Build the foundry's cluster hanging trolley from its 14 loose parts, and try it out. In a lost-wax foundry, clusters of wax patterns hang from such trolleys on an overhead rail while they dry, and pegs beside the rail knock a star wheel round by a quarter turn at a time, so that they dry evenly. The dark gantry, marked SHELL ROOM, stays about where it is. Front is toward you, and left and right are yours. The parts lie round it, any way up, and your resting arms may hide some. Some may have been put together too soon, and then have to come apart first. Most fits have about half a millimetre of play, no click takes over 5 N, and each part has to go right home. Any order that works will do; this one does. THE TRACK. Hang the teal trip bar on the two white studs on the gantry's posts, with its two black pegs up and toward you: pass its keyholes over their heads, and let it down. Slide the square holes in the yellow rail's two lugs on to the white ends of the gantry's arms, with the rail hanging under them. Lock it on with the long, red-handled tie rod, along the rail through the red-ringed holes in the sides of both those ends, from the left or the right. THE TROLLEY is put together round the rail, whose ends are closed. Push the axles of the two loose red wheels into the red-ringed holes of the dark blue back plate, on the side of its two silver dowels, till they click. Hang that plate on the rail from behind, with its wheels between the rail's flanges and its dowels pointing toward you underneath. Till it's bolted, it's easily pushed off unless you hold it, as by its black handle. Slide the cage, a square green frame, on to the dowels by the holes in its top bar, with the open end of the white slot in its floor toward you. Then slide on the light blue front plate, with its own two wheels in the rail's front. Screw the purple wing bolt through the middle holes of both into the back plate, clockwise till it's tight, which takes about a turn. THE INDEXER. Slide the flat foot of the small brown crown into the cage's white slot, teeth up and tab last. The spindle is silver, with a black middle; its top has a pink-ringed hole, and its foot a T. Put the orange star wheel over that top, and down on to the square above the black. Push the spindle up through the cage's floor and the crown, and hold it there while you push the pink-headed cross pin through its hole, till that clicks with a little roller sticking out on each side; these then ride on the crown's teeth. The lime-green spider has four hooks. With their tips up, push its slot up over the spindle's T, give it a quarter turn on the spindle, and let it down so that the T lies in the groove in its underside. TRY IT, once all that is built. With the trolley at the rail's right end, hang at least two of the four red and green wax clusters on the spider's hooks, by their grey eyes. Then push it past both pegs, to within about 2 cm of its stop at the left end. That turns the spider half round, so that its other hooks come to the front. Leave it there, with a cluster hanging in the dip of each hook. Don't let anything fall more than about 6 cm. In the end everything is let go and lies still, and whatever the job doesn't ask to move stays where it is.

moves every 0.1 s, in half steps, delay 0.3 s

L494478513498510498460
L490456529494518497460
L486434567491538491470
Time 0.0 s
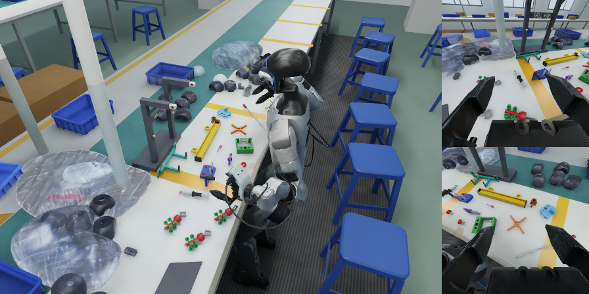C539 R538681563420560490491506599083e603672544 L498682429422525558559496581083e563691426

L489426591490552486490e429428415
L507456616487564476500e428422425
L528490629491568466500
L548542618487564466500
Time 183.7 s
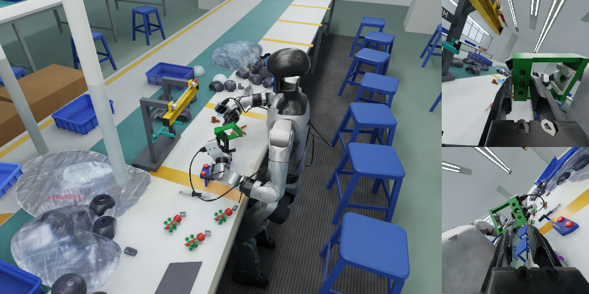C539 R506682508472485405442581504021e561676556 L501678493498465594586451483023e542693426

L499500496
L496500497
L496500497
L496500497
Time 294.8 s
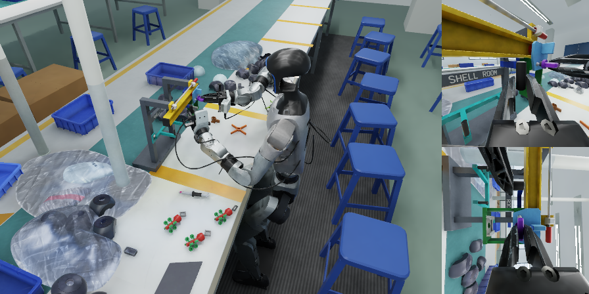C539 R479660527402499482502400494007e554649564 L469664515456468584589501546014e524693447

R504504501
R504504501
R502502500477500505493
R502500500456500512493
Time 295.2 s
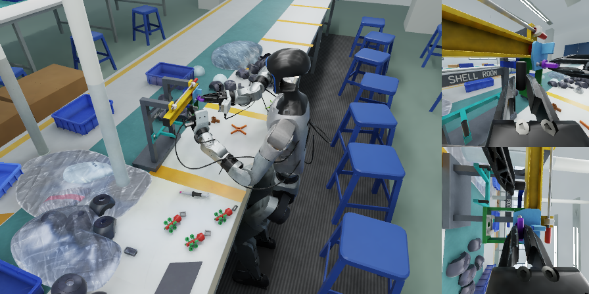C539 R479660527402497482504400495007e554649564 L469664515457468584589501546014e524693447

R500498500443500516493
R500496500441498516493
R500496500439498517493
R500496502439498517493
R502496502439498517493
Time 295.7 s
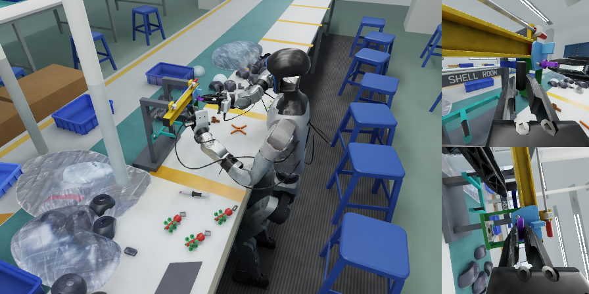C539 R479660527402485484512402519007e555655564 L469664515456468584589501546014e524693447

R501496504441498518493
R501496504439498517493
R501496506439498517493
R503498507439500517493
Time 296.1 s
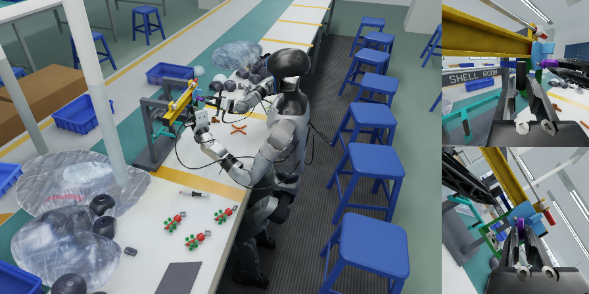C539 R478660527405469492522420556007e555665561 L468664515456468584588501547014e524693447

R503498507439500517493
R503498508439500517493
R503500508441500518494e490534470
R503500508439500517493e488532468
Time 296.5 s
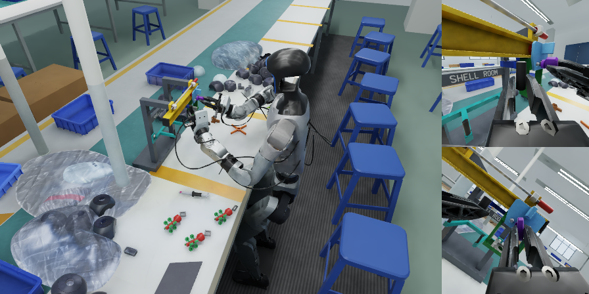C539 R478659527409459503528443577007e554672557 L468664515456468584588501547014e524693447

R503500508439500517493
R503500507458500510493
R503500507479500505493
R503500507492502501493
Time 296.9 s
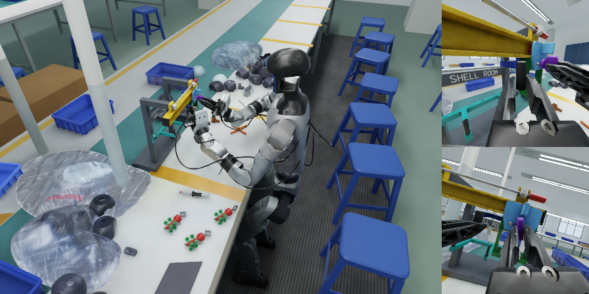C539 R478659527413453517531476592007e552678552 L468664515456468584588500547014e524693447

R503500507494502499493
R503500507
R503500505
R503500505
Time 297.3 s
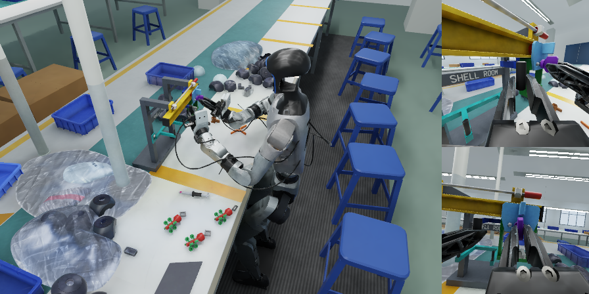C539 R478659528415452522531488594007e551680549 L468664515456468584588500547014e524693447

R503500505
R503500505
R503500505
hold
hold
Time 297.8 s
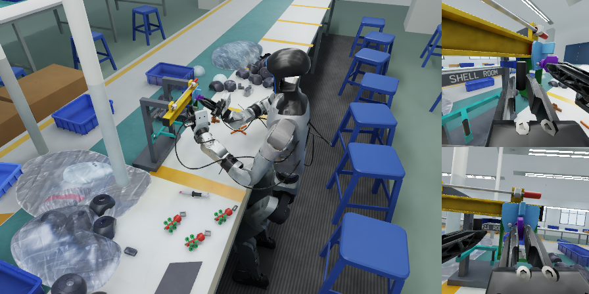C539 R478659528415453523531489595007e551681549 L468664515456468584588500547014e524693447

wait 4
R500500502500502500515
R500500502500502500515
R500500498500500500512
R501488490501494506500
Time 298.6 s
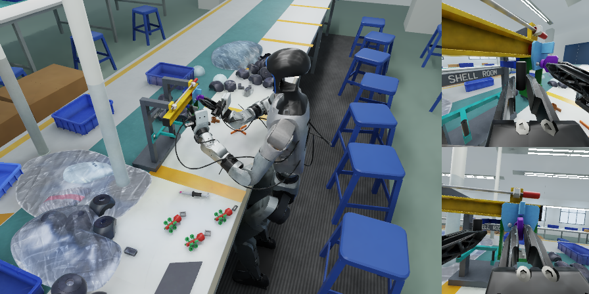C539 R478660528415453524532490594009e552681549 L469664515456468584589500546014e524693447

R499488490501494506500
R499490492499496504500
R501492494
R501494496
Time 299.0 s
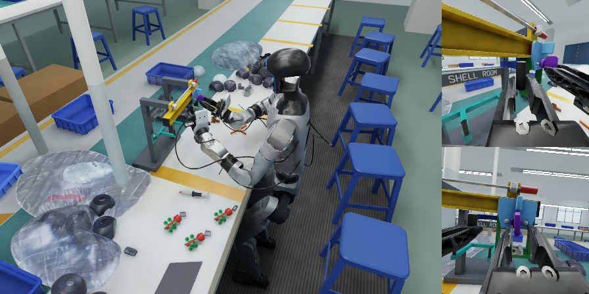C539 R478661529415455525533490594021e552681549 L469664515456468584589500546014e524693447

R501496496
hold
hold
hold
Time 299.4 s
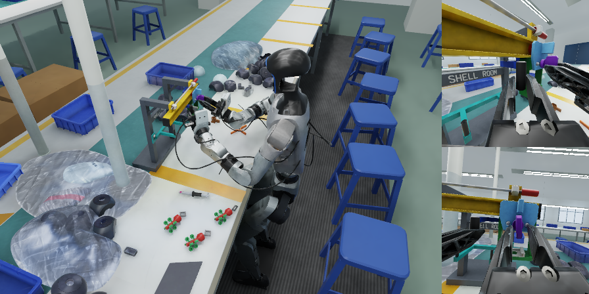C539 R478660529415454525533490594021e552681549 L469664515456468584589501546014e524693447

hold
R513508496
R527514492498498500500
R535510481498492498500
R537500471499486496500
R528484462503478496500
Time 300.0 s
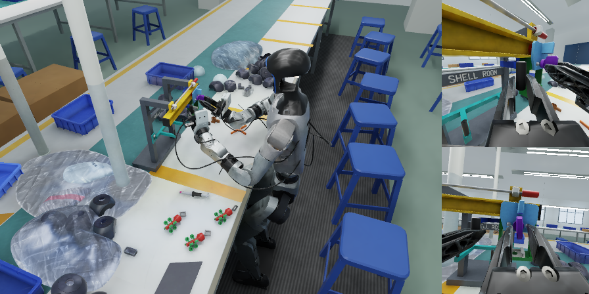C539 R480661528415454525532490594021e552681549 L469664515456468584589501546014e524693447

R520474458505474495500
R514460445509464493500
R511452435511456494500
R518440418517448496500
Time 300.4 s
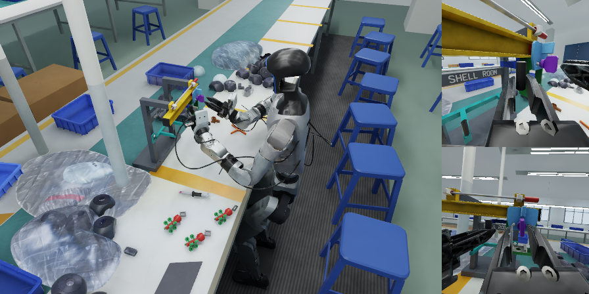C539 R485657523413453515523489597021e555679552 L469664515456468584589501546014e524693447

R521434408518444499500
R526434407522444503500
R527440409522446503500
R532442404527444510500
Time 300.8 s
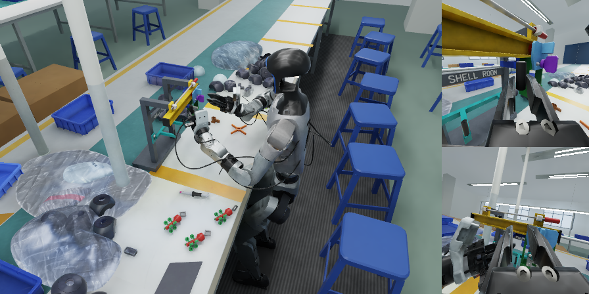C539 R487648511412453488498480598021e553673555 L469664515456468584589501546014e524693447

R537438394532440515500
R541446395537440522500e454438495
R543452401541444524500e453438489
R539470411544450529500
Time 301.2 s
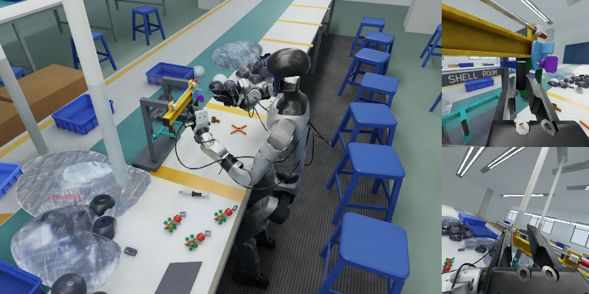C539 R493635493427453451466463587021e546664557 L469664515456468584589501546014e524693447

R536480420546456531500
R530488434549464537500
R526496443553470542500
R516508460554478544500
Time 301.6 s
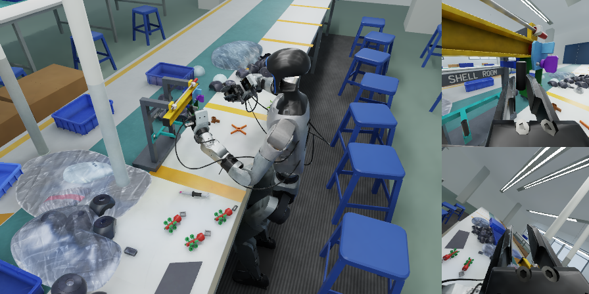C539 R503625474459459418450435557021e538654555 L469664515456468584589501546014e524693447

R510514473556482546500
R499520490558492547500
R494524499558496547500
R482528516558504547500
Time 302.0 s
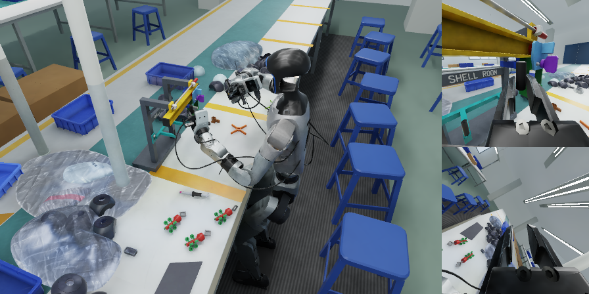C539 R510625464487482402464409522021e532645551 L469664515456468584589501546014e524693447

R474530527558510545500
R466532542558518545500
R463534547558522545500
R455534560558526543500
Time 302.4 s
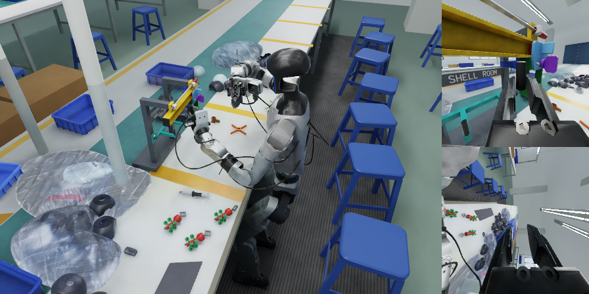C539 R512629463492516402493401485021e532636549 L469664515456468584589501546014e524693447

R452534566557530541500
R446532577557534539500
R446530583555538538500
R440528592555544536500
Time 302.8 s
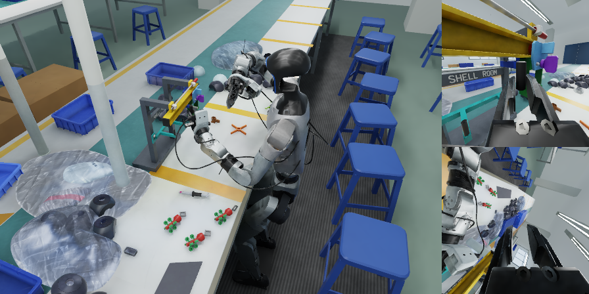C539 R507636471473545415517416449021e537628551 L469664515456468584589501546014e524693447

R439528598554546534500
R444524597550548531500
R448522598544546529500
R452518594541546524500
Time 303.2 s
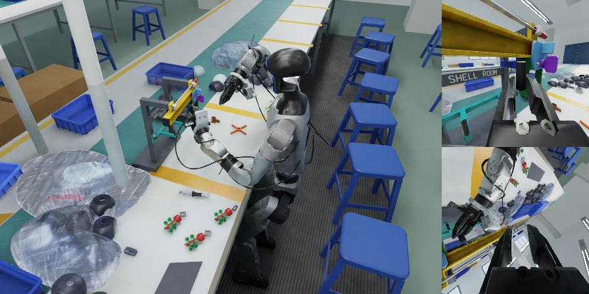C539 R499642485445561443522445420021e542624553 L469664515456468584589501546014e524693447

R454518592537544522500
R459522601539548522500
R460526611543552522500
R467536615542554520500
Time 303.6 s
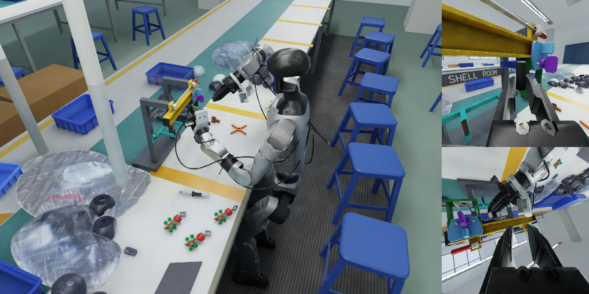C539 R492646500424561477508473404021e545623554 L469664515456468584589501546014e524693447

R474546609538550516500e488508496
R483544587529540510500e488506496
R489540565521530505500
R492526539510518501500
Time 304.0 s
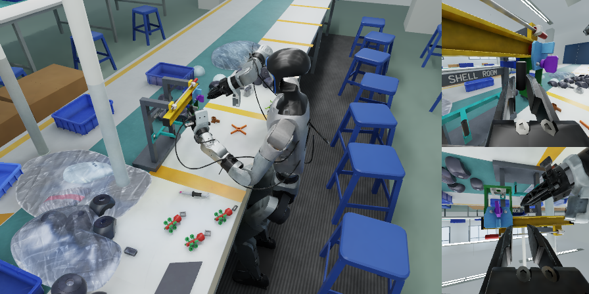C539 R486652517416552513483499401021e544624554 L469664515456468584589501546014e524693447

R493512523504510501500
R494500513500506502500
R494500511500506500500
R494500511
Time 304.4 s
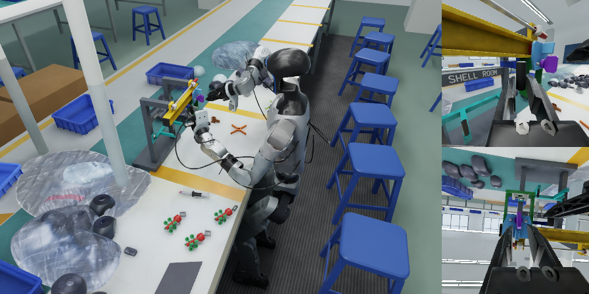C539 R485658525417547531470510405021e542625553 L469664515456468584589501546014e524693447

R494500511
R497500510
R499502506
R499502504
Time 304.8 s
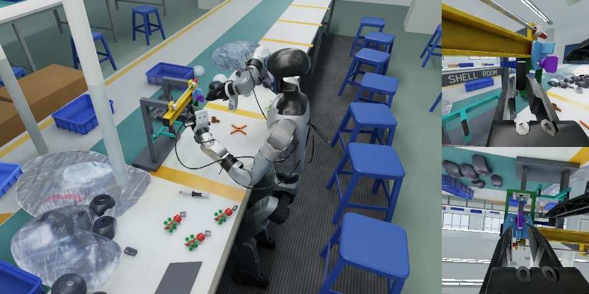C539 R485658526417546532469510405021e542625553 L469664515456468584589501546014e524693447

hold
hold
hold
hold
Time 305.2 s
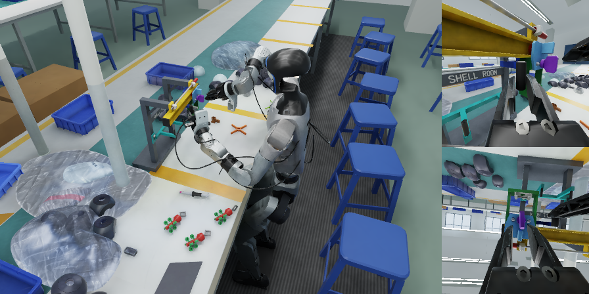C539 R484658527418546533468510406021e542625553 L469664515456468584589501546014e524693447

R492508501498502502500
R482514501
R475516504
R471510506
R475506506e493494491
